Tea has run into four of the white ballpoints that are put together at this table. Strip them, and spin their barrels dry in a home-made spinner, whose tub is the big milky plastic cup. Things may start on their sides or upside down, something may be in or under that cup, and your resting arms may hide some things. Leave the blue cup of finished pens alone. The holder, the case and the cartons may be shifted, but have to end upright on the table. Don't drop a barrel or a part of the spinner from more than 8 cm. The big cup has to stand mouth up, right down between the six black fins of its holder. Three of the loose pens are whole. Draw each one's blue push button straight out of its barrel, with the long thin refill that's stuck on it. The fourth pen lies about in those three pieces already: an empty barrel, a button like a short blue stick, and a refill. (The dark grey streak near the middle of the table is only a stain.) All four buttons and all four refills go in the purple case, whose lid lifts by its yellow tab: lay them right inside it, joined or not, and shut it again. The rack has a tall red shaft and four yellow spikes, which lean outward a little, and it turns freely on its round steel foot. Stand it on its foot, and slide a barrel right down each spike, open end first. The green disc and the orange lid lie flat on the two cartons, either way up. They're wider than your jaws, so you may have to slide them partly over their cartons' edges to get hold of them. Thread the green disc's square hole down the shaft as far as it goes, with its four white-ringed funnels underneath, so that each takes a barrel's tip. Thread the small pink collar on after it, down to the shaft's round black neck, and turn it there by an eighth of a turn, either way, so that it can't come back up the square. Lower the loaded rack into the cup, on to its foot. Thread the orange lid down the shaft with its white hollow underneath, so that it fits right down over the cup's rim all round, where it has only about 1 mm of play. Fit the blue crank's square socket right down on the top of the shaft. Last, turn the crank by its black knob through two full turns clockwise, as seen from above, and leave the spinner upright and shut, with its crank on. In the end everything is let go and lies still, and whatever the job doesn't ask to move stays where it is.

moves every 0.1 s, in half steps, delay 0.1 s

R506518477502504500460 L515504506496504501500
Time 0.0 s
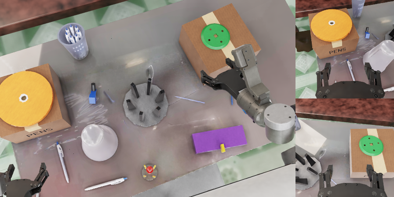C574 R545707332464557574590499544072e597658208 L424707266498556583600498505072e464639147

R511536453504506501460 L530510513492506500500
R511552439502506500461 L535508519492508500500
R513548437502506500480 L535506519491508502500
R513546435501508502492e515466462 L535506517491508502500
R513546437501508502500e519468472 L537506517494508501500
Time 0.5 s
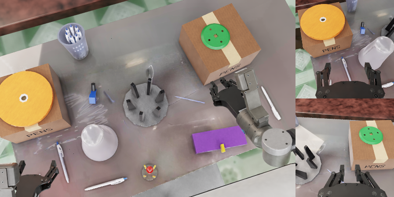C574 R548715322468552579592498539023e597653200 L431709269501562578600498500072e462640148

R511546435502506500500 L535506517492508500500
R512546433502506500500 L537508517491508502500
R513544435500508500500 L535504519493508502500
R513544435501508502500e510478484 L537506519492508500500
R514542433503508503500e515482489 L537506519491508502500
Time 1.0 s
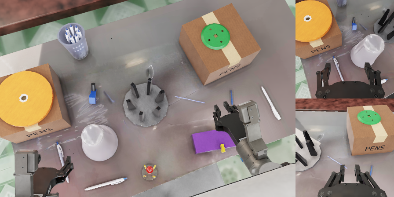C574 R552724308473549583595498532022e598646193 L439712272506569573600499493072e459643150

R514544433500506500500 L535504519491508502500
R512540433500506500500 L537504517491508502500
R514538433502506500500 L537504519491508502500
R514540433501506502500e507494498 L537504517494508501500
R513540435501508502500e509498504 L535504519493508502500
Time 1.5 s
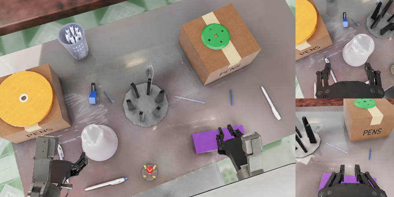C574 R555732294477546586596498527022e598643190 L447714275509575566599499488072e456646154

R511540435502506500500 L533506516491508502500
R510536443502506500500 L533502518494506501500
R507524463 L520500513496504501500
R504524474500502502500e507510512 L518502512496504501500
R503524478501504502500e508514516 L516504512
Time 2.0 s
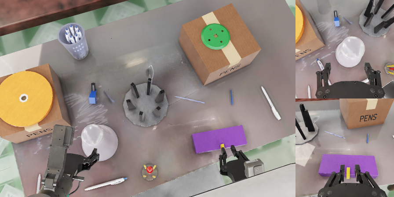C574 R559740280482543588598499521022e597643190 L455716278511579560598499482072e453651159

R501526478 L514504511498504501500
R498520481 L511506507496502501500
R501516486500502500500 L509504506
R501512488 L507502506498502501500
R498510489e507508512 L507502504
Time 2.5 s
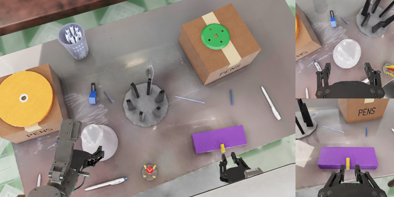C574 R560745276483543589598499519022e598646192 L458717280512581558598499480072e452654162

R500510492500502500500e511510515 L505502505
R498510491 L505504503498502501500
R498510491501502502500 L505504503
R500508492 L503502505
R499504496
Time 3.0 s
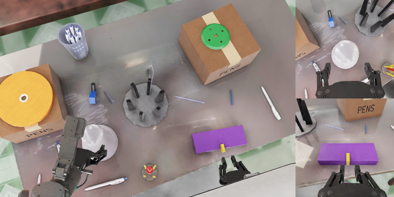C574 R560747274484542589598500517022e598647194 L460718281512582556598500479072e452655164

Re509502506
Re509502506
hold
hold
hold
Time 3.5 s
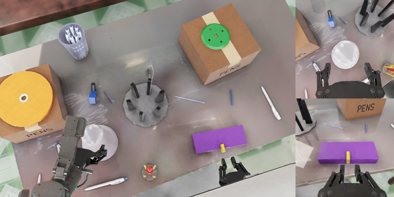C574 R560748273485542589599500517022e599648195 L460718281512582556598500479072e452655165

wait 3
R496508516 L501518513
R493512527 L503532523
R492514527498498500500 L502530525
R492514523 L504520519
R495512521 L503512513
R497510520 L502510509
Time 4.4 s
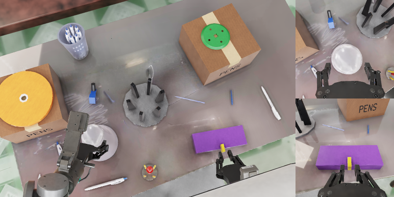C574 R558750279484542589598500517022e598651198 L460724285512582556598500479072e452658169

R499510514e506512518 L501508506
R500508510e508510518 L501506504
R497506503 L502504507
R498504500 L502506509
R500504498 L502508509
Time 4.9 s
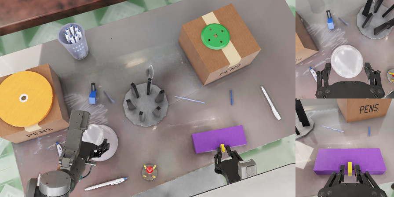C574 R558751282484542589598500518022e599653201 L460726287512582556598500479072e452659170

L502510509
L502506507
hold
hold
hold
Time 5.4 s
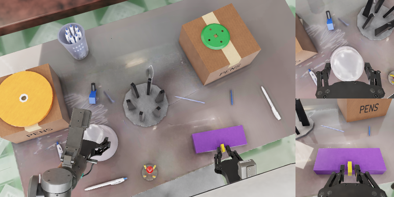C574 R558751282484542589598500518022e599653201 L461727288512582556598500479072e453660172

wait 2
R500500500500500500477 L500500500500500500460
R500500500500500500477 L500500500500500500460
R500500500500500500488 L500500500500500500460
R500500500500500500492 L500500500500500500460
R500500500500500500492 L500500500500500500460
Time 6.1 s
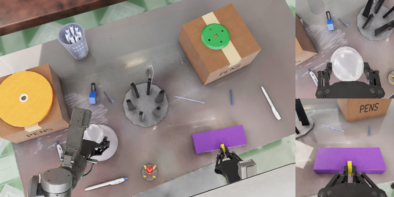C574 R558752282484543589598500518008e599652201 L461727288512582556598500479067e453660172

R500500500500500500492
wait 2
R500492502486500497492 L500488500
R499484504470500495492 L500476500
R501476506465500494492 L498466500
R501474506465500494492 L499468498
R500474508465500494492 L499468498
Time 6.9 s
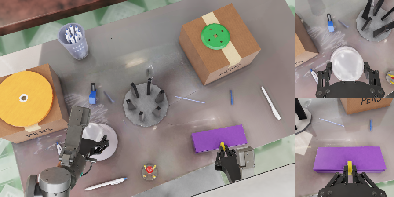C574 R557749283486561578598500518008e605647198 L461723288512582556598500479067e452660171

R500476510465500494492 L500468498
R499476514465500494492 L498466500
R498476516465500494492 L498468500
R500476518466500494492 L498480500
R499478520466500494492 L500492500
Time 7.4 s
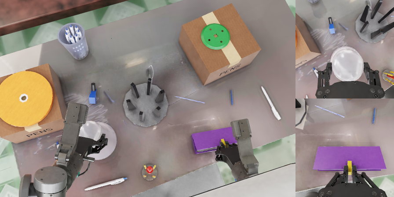C574 R557745285490582556598500518008e609645198 L461716288512582556598500479067e451659171

R498478524466500494492
R497478528466500494492
R497480530466502494492
R498482533468502495492
R500486527484502498492
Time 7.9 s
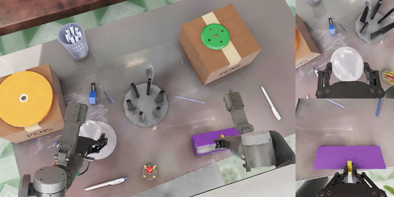C574 R556741287496597522598500519008e600656207 L461715288512582556598500479067e451659171

R500490527486504497492
R501494515479502495492e548524592
R501492523479498493492e548522602
R502492517487498495492e536512574
R502494517489498495492
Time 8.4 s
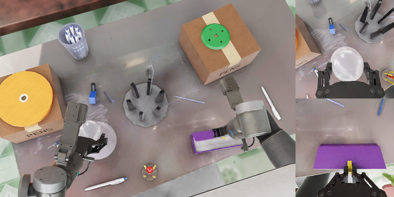C574 R555739291498600507599501517008e599663220 L461715288512582556598500479067e451659171

R499496512484498496492
R498496516482500498492e654422726
R505494515479502493492e660406750
R538500505483498484492e606418684
R550508504494498482492e540456575
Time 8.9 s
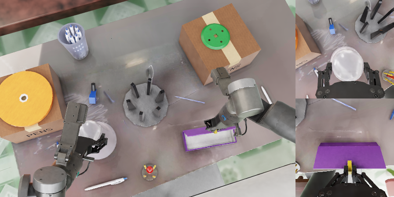C574 R549737294494600495598507518008e615658249 L461715288512582556598500479067e451659171

R510502500
hold
hold
hold
R501498504490502500492
R500498510480502497492
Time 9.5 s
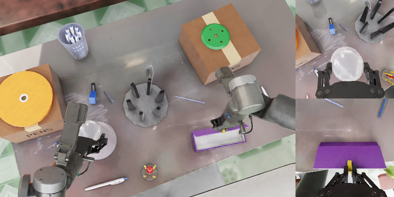C574 R555738294502599490598500518008e620652260 L461715288512582556598500479067e451659171

R502498519487500495492e498468578
R504498519487498495492e491470574
R499498514481498495492
R502500517486500497492
R501500513
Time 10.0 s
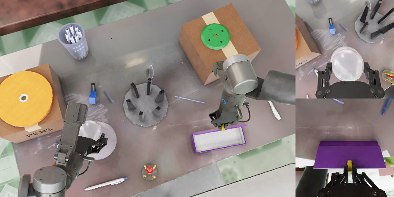C574 R555738296504597474598500518008e618646275 L461715288512582556598500479067e451659171

Re499490514
Re499490512
hold
hold
hold
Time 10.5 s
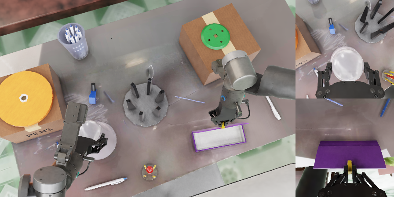C574 R555738297505596473598500518008e617645278 L461715288512582556598500479067e451659171

R500500500500500500528 L502494500500498490490
R500500500500500500528 L504488501501494480490
R496472509501500504523 L500484502503492480490
R491444519501502506506e522454530 L501486502502492482490
R492446523502502507500e519450533 L501490502501494486490
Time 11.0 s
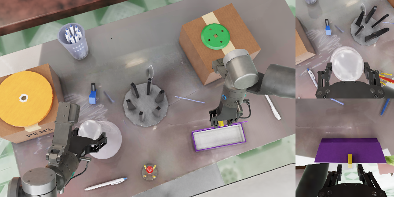C574 R554734297503596472599502517034e618643278 L462712288520579557598488482067e453659170

R485464519506502518500 L501488502502492484490
R474472512507506530500 L503486503501492480490
R471474511508508535500 L503484503501492478490
R468476507508508535500 L501482504501490478490
R465478502506508534500 L501482502501490478490
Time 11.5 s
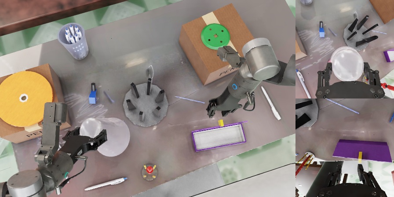C574 R548725302480595478596523512035e626634278 L463708289530574560595472488067e456660170

R464478504504510534500 L501484502501492478490
R464478504504510536500 L501486502501492478490
R465478502506510536500 L503484503501490478490
R467478500504510534500 L503484505501490478490
R467476498504508534500 L503484505501490478490e504500501
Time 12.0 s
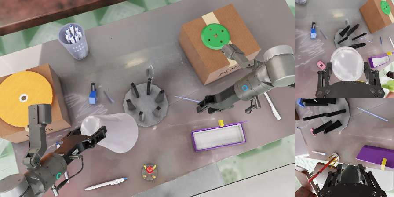C574 R538719303448584486584553506035e633629272 L465704289540566563588453494067e461661171

R469476499506508534500 L503486505501492478490e500500500
R472478497504510534500 L501490502501492480490
R470476495504510536500 L503488505499492477490
R474476498506508534500 L504484507501492478490
R476478496506508534500 L504484507501492478490e504502501
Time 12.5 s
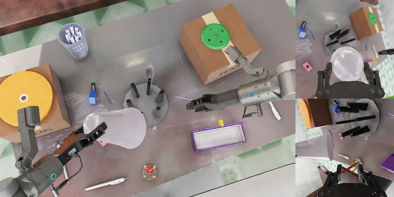C574 R528712303422563495563578504035e636628268 L466699290548557567577436499067e463662172

R478476497506510534500 L507486506501490478490e500498498
R479476493504510534500 L501492502499492479490
R480474491504508534500 L503490503499492477490
R480474491506508534500 L502486507501492478490
R480476489506510534500e490534473 L504484507501492478490e500498498
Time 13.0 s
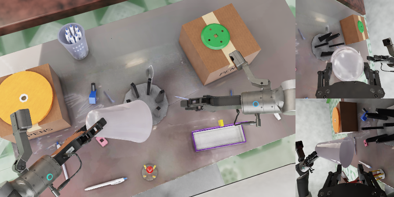C574 R522703303406535505535594505035e635631264 L468695291554546570562422503067e466662172

R483476486506510534500e489538471 L504484507501492478490e493496494
R484472490506510534500 L505492503499492479490
R484470490508510535500 L505490503499492477490
R484470490508510535500 L503488505500492475490e503498497
R487474487507510530500 L502488507501492478490e491496494
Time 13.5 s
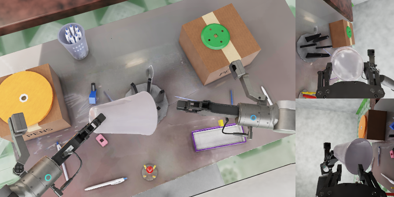C574 R517694301401502515504599511035e632639258 L469691293558533575544410506067e468662173

R491480487504508526500 L503496503499494485490
R491484487503506521500 L506496501499496487490
R496494493502502511500 L503498503500498492490e482494490
R496494493502502509500 L500498502499498494490e471492485
R495492495504504511500 L502502499498498493490
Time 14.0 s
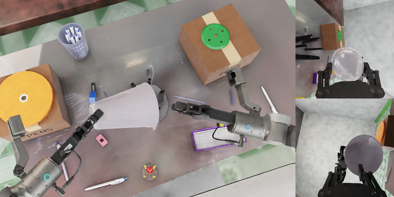C574 R515689299404483520486598515035e628646255 L470688294558525578532405507067e466662171

R494492492502504511500 L504500501499498494490
R496494493502502509500 L501500502499498494490e474490488
R498492493502502511500 L501498502500498492490e463488483
R496492493502502511500 L503504497498498493490
R495496495501502506500 L504504499
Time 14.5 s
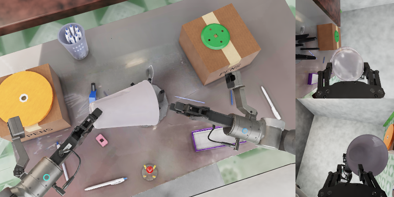C574 R514686298406473522477595518035e625649254 L470687294558522578526404508067e461660169

R497500495 Le480492491
R501502496 Le477492492
L503506497
hold
hold
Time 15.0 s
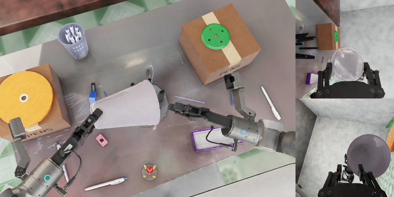C574 R514686298407471522475595519035e624650253 L470687294558521579524403508067e458659168

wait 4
R480492506501502494491
R465484508503504488491
R463474510504502491493
R480484506
R482488508
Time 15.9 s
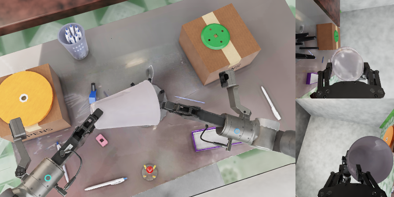C574 R509684298406477523481596520026e625649253 L470687294558521579524403508067e458659167

R480492507
R478488507
R482492506
R483492504500500500500
R483494504
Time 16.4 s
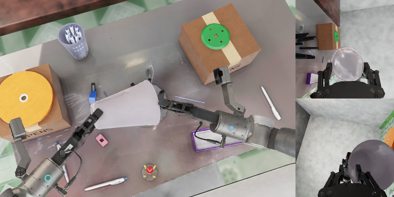C574 R505683300406477524482596521026e623651254 L470687294558521579524403508067e458659167

R483492504
R485494503
R492496500
R496496499
R496496499
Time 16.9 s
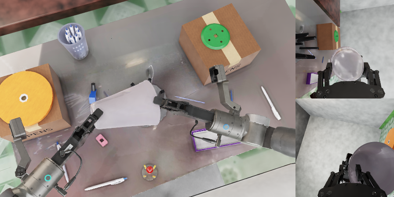C574 R502682301406477524482596521026e622652254 L470687294558521579524403508067e458659167

R496498499
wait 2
R498498501500500498474
R498498501500500498474
R500498500500500500485
R500498500500500500495
R500498500500500500495
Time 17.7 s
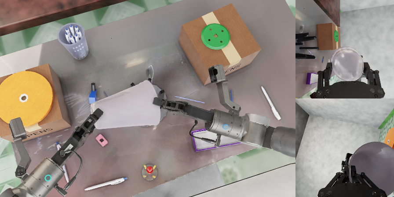C574 R501682301405478524483596521005e622651254 L470687294558521579524403508067e458659167

R500498500500500500495
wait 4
L498500500500500500514
L498500500500500500506
L498500500500500500505
hold
hold
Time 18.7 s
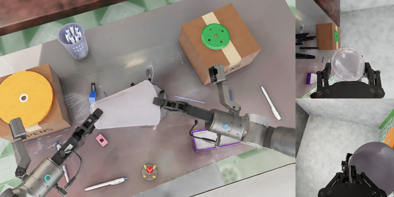C574 R501681301405478524483596521005e622651254 L470687294558521579524403508071e458659167

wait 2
L473492492
L445484483
L452488486e442476484
L476498490500504508500e436470483
L495506485501510515500
R521498517512494493495 L511506488502512517500
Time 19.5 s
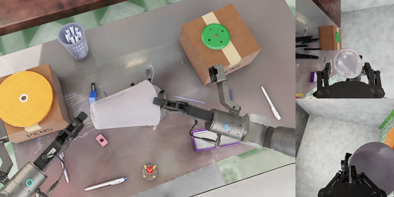C574 R501681301405478524483596521005e623651255 L462685291558523578528404507071e448654165

R541496534524486485495 L527508490504514519500
R540496540531484483495 L535510492505516522500e460478495
R524496528531484483495 L535510490505516522500e458478496
R509500514529482482495 L538514488503516521500
R503500513529482480495 L538512488506516520500
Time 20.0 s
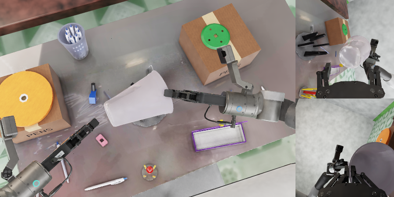C574 R508681306401487508491592538005e626645262 L467688288562532572546411500071e440650164

R496502507529482480495 L535510490507516520500
R495502505529482482495 L533510489505516522500
R492502500529482482495 L534510488506516520500
R491504502529484482495 L533510489507518520500
R492504500529482482495 L534512488507518520500
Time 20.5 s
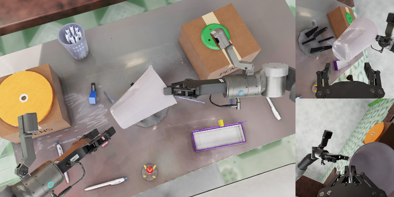C574 R507683307401504491498580560005e627641269 L475692285564541565561422489071e435648164

R492504500527482482495 L533510489507516520500
R491502502529482482495 L534510488507516520500
R490504500529482482495 L534510488509516521500
R491504502529482482495e491498519 L532512487510516519500
R492504500529482482495e490498516 L532512487508518518500
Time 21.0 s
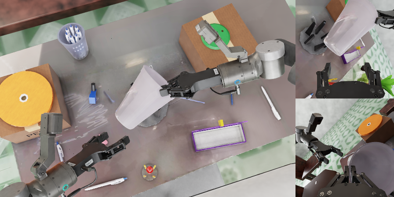C574 R506686306406525479499563577005e626638275 L482696282564550559573436475071e431646165

R489498504528482484495 L530512485508518518500
R489500504530482485495 L530510487510516519500
R490504500530482485495 L530512485510516519500
R490504498528482484495 L530510485510518519500
R490504500528482484495 L531510483510518519500
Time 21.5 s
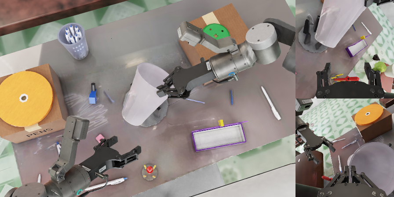C574 R504688306415545473494542591005e623636280 L488701278563557553578452460071e427644167

R490504500530484485495 L530510485510516519500
R492504498531484483495 L529510482510516517500
R493504496529482482495 L529510482510518517500
R490502498528482484495 L527512480510518519500
R490504498528482484495 L527510482512516517500
